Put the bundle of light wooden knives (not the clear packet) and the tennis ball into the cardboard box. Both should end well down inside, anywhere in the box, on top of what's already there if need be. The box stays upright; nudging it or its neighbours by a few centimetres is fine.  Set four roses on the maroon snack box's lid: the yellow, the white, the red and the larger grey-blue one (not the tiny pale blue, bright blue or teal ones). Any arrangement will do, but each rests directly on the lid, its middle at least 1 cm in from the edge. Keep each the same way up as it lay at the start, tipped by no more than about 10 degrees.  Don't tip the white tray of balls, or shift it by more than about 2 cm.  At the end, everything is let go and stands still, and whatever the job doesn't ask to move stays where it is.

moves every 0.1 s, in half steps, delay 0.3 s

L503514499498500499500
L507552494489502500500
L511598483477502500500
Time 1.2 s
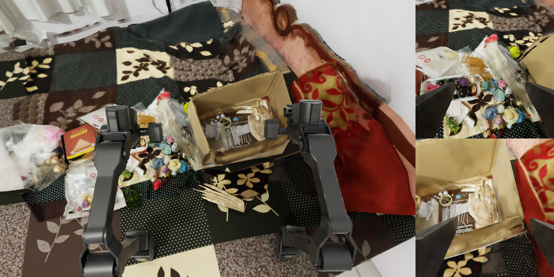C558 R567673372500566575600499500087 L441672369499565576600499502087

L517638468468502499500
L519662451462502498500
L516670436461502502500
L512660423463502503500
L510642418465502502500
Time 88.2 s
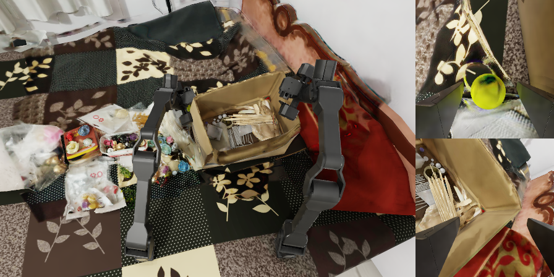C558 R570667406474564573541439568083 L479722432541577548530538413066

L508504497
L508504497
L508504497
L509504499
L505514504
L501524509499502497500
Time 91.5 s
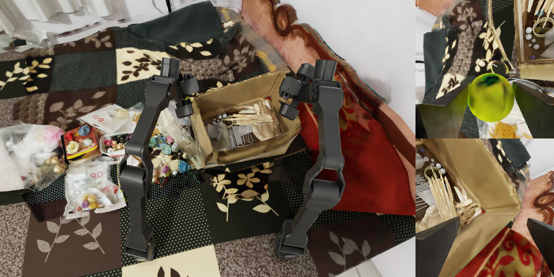C558 R570667406474564573541439568083 L479673411519570568528563427050

L545420427515488512500
L550420427515490512500
L530448456510494506500
L510480485
L497494501
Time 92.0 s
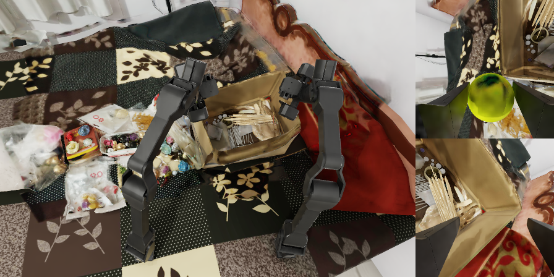C558 R570667406474564573541439568083 L491654394505563577525574438050

L500496500
L501494498
L501496498
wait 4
L513536516494498500500
L545630550480490497500
L574746576465482497500
L577822568455476500500
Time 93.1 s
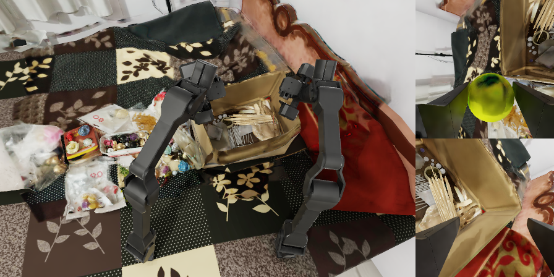C558 R570667406474564573541439568083 L493652393503562579525576440050

L542706531472484500500
L521670506478484500500
L513636501485486501500
L504592500489492502500
L501530496
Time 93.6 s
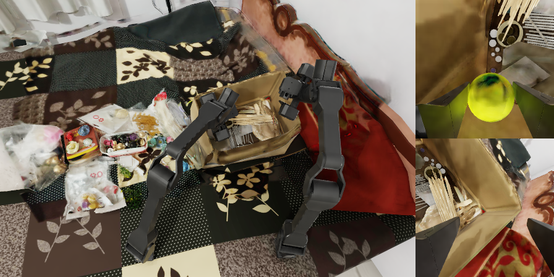C558 R570667406474564573541439568083 L505706403493580560536558427050

L502496501
hold
hold
hold
hold
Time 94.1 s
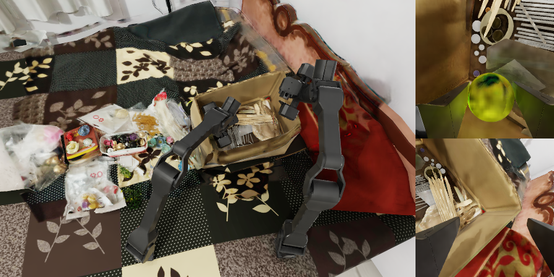C558 R570667406474564573541439568083 L506720403490583555539554425050

L500500500500500500520
L500500500500500500520
L500500500500500500512
hold
hold
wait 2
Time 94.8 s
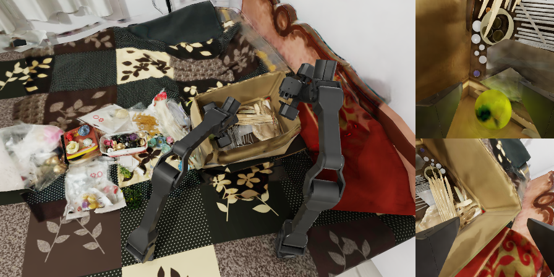C558 R570667406474564573541439568083 L506720403490583555539554425067

L500464500503500499500
L501426498503502499500
L500398496504506500500
L499388491507508498500
L503388482509512499500
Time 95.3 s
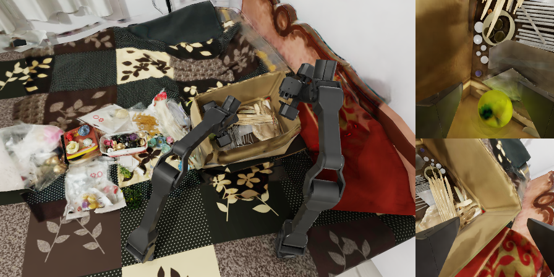C558 R570667406474564573541439568083 L506713403490583556539554426067

L505390476511514498500
L507396464513520499500
L507398455516522498500
L509410439520524497500
L511420427522528498500
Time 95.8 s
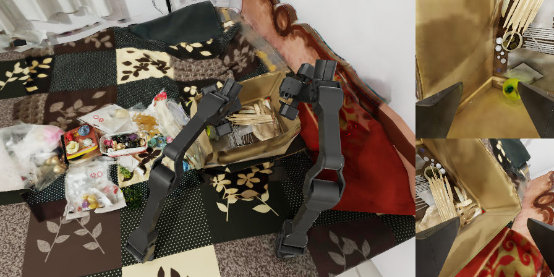C558 R570667406474564573541439568083 L507686399498577563532560427067

L508456456513518499500
L501484485504506500500
L497504501
L500504500
hold
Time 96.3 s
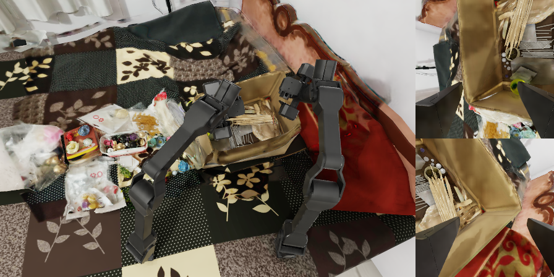C558 R570667406474564573541439568083 L509669388511568572520569431067

hold
hold
hold
hold
hold
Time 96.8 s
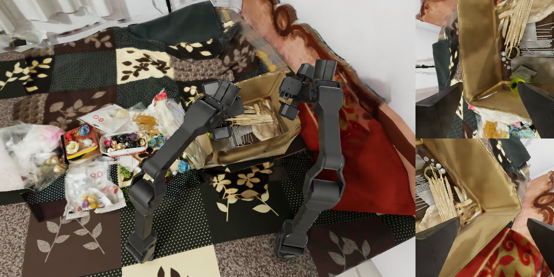C558 R570667406474564573541439568083 L509670388511569572520569431067

hold
hold
hold
hold
hold
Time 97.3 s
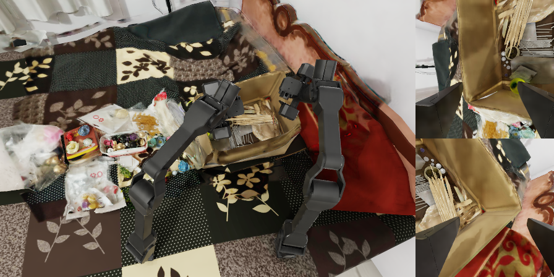C558 R570667406474564573541439568083 L509670388511569572520569431067

hold
hold
hold
hold
hold
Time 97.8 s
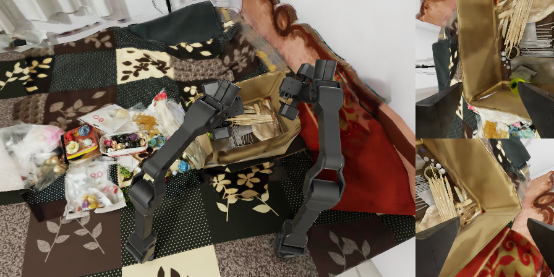C558 R570667406474564573541439568083 L509670388511569572520569431067

hold
hold
hold
hold
hold
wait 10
done
